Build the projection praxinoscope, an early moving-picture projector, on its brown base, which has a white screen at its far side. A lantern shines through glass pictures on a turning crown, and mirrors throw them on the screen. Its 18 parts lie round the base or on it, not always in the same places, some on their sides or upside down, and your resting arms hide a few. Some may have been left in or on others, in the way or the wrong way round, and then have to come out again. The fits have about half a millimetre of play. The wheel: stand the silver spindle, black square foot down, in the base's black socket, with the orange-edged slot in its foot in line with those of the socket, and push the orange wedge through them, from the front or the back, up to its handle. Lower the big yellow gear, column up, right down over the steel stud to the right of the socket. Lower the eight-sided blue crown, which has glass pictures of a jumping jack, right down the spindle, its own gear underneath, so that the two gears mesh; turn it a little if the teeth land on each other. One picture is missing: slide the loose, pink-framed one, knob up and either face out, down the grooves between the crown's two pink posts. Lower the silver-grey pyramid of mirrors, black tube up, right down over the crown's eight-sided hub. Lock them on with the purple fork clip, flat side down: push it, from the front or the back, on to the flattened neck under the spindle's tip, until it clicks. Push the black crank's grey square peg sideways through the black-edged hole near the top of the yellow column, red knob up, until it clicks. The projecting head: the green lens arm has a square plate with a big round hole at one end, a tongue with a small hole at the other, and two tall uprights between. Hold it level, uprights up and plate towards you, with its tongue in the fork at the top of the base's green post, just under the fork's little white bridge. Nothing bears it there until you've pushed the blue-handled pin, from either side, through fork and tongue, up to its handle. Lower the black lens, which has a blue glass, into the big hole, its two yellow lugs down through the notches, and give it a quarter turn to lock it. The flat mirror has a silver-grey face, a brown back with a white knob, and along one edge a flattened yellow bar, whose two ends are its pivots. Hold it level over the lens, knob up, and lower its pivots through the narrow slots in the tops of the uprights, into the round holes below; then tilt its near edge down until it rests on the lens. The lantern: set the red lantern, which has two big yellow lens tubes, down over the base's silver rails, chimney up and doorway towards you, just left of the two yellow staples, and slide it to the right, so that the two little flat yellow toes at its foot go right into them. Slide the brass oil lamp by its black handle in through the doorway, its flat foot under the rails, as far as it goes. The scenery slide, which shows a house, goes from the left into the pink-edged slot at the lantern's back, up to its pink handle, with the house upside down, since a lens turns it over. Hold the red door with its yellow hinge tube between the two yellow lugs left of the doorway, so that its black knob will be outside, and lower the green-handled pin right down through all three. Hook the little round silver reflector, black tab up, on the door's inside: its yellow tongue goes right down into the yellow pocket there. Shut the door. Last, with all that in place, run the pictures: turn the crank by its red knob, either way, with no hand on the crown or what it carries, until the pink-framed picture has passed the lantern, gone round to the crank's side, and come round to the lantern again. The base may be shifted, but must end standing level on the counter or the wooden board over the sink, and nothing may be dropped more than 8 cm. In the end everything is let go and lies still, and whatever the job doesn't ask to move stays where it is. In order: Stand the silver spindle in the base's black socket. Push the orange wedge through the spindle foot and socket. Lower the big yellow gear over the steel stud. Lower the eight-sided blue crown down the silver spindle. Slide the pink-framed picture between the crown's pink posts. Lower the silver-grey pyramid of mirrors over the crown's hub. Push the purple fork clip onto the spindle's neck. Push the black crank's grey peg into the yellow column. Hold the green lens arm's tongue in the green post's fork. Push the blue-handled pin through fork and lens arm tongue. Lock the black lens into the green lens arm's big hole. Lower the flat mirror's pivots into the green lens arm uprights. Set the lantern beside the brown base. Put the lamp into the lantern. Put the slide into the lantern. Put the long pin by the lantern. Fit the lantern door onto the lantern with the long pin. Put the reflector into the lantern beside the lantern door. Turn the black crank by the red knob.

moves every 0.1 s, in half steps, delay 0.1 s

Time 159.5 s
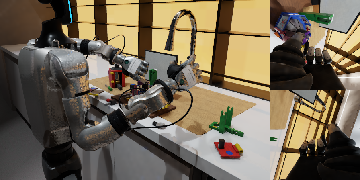C519 R533532423504471596408535515033e469572382 L503560467539579548575503434022e431529490

hold
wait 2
L498496498
L496492494
L492484490
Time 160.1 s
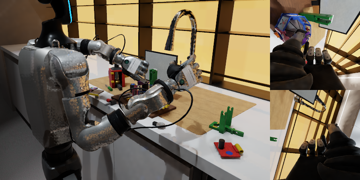C519 R533532423504471596408535515033e469572382 L503559467539579548576503435022e430529490

L489478484
L485472480
L483468479
L487478484
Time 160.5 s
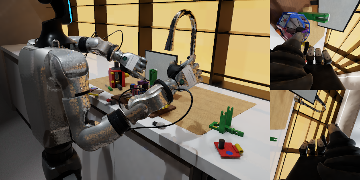C519 R533532423504471596408535515033e469572382 L501555465539578548576503435022e430527490

L494492490
L498500496
hold
hold
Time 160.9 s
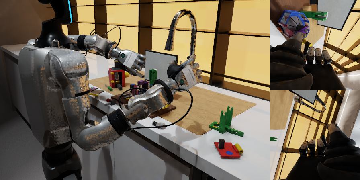C519 R533532423504471596408535515033e469572382 L500553463539579548575503434022e429526490

L476500503494500506495
L452500506490498514495
L434514506485500523500
L428530500483502529500
L436534500483502525500
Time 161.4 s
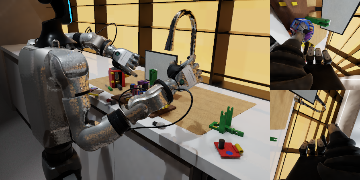C519 R533532423504471596408535515033e469572382 L492554466531584544577505436022e423525491

L438542500483502523500
L438548502483502523500
L436552506483502525500
L440558506485502525500
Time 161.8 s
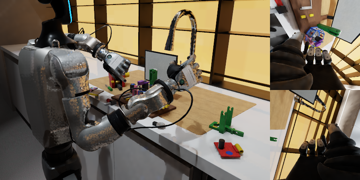C519 R533532423504471596408535515033e469572382 L481560468519591536577509436022e415525493

L446558506485502523500
L454552506487502518500
L462544507491500516500
L476532505494500510500
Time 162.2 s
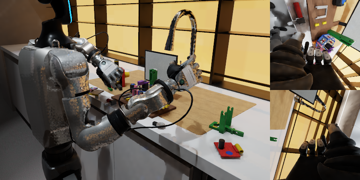C519 R533532423504471596408535515033e469572382 L472568469508596528575513435022e409526492

L482528503494500508500
L484528503494500508500
L484530503494500510500
L486528502496500508500
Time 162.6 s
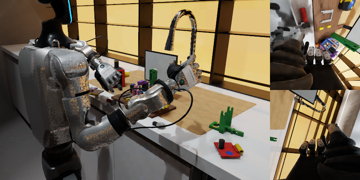C519 R533532423504471596408535515033e469572382 L470571470505597526575514435022e408527492

L488526502496500508500
L488524500496502506500
L488522500494500506500
L486522500494500506500
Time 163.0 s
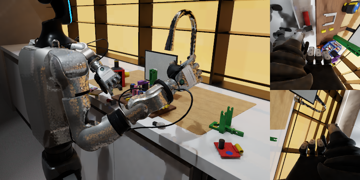C519 R533532423504471596408535515033e469572382 L469575471502597524575515435022e408528492

L490516500496500506500
L492512498
L492510496
L494508496
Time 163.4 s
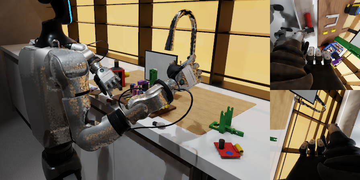C519 R533532423504471596408535515033e469572382 L468576471501597523575515435022e408529492

L494508498
L494508498
L494506496
L496504498
hold
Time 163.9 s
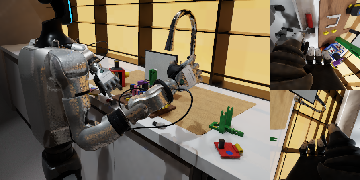C519 R533532423504471596408535515033e469572382 L467577471500597523574516435022e408529492

hold
hold
hold
L500516502
L500530504
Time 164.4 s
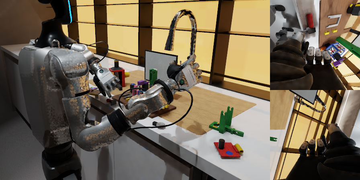C519 R533532423504471596408535515033e469572382 L467577471499597522574516435022e408529492

L502528506500498500500
L504522508
L504518506
L502516504
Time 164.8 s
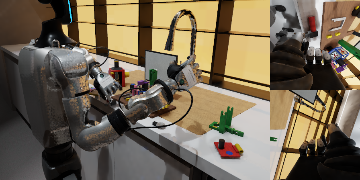C519 R533532423504471596408535515033e469572382 L467583472498598522575516435022e408531492

L504514504
L504514504
L504510502
L502510502
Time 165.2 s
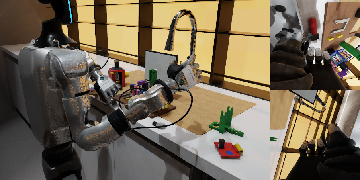C519 R533532423504471596408535515033e469572382 L467585473498597522575516435022e408532492

L502510502
L502510502
L504506502
L504502500
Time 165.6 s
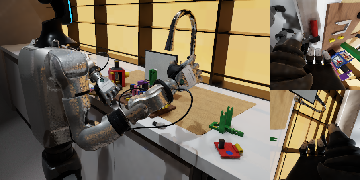C519 R533532423504471596408535515033e469572382 L467587473498598522575516435022e408533492

hold
L502502500500500500480
L502502500500500500480
hold
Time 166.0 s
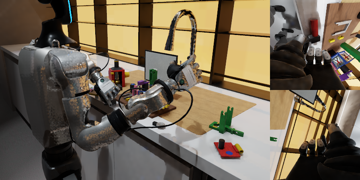C519 R533532423504471596408535515033e468572382 L467587473498597522575516435007e409533492

hold
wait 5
R482500513500500486495 L500488500
R463500525499500472495 L500478500
R451502534499498460500 L500468498
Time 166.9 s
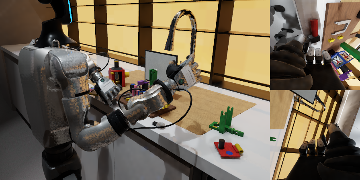C519 R530531425503470595410541516033e467572383 L467586473498597522575516435007e409533492

R449502536498494456500 L502466498
R449500536500492456500 L510460486486496494497
R451502534502490456500 L517456471472492489497
R451500534505486458500 L523452465461488485497
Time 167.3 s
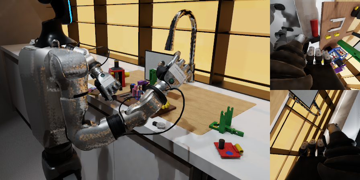C519 R523531429494471595422561514033e465573385 L468581472499598518576512436007e408531492

R451498536505482458500 L527448465457486481497
R449498536505478460500 L525450467457486483497
R449498536505476462500 L525450469457486485497
R445498536507472466500 L525452471455486486497
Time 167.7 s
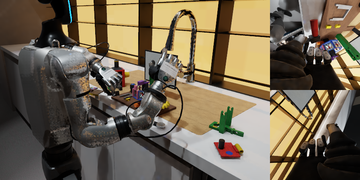C519 R515531435477472593438578509033e468572388 L472573466508600495580491441007e407531492

R441498540507470468500 L523454475456486488497
R435500544505466472500 L521456479456486488497
R432500546503464474500 L521454479458486489497
R451500534501474482500 L516468485472490491497
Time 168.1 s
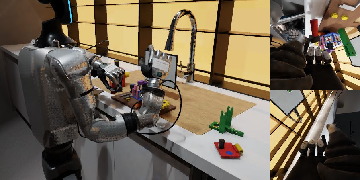C519 R505530442456474586453588503033e473571392 L475567462515594470583472453007e406532492

R451500534502478486500 L516468487470490493497
R447498538502476488500 L515466483464490491497
R457498532502480492500 L512470488472494493497
R479500517500488496500 L514470492472492493497
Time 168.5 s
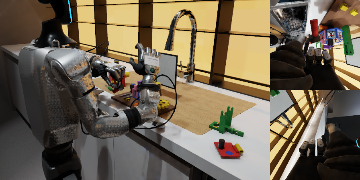C519 R496529448442478578461592498033e474570396 L478562459521586454585461464007e406533492

R494500506 L514466490466490493497
R496498504 L516462487456488494497
R498496502 L516462487454488492497e498524496
R498496502 L514462490454490492497e500526496
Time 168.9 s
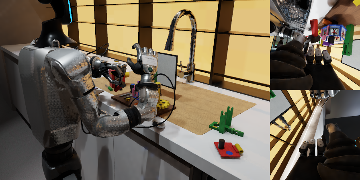C519 R494530449440479577462593496033e474570396 L480558457526575439585453478007e406535492

R498496502 L514462496458490491497
L510466500472494493497
L508472498474494495497
L506476496474494495497
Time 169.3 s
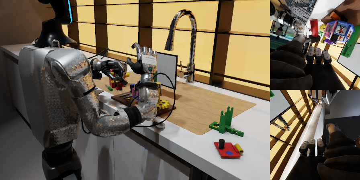C519 R494529449439479576463593496033e475570397 L482554456532559425585447494007e406539491

L506476496470494495497
L504476496470496495497
L504474498468496495497
L504474500468496495497
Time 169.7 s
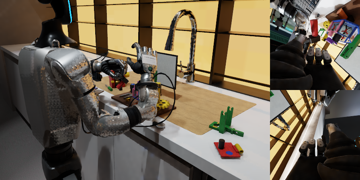C519 R494529449439479576462593496033e475570397 L483551456535543417584446508007e406541491

L504480500480496497497
L502486500490498496497
L500490500
L500492500
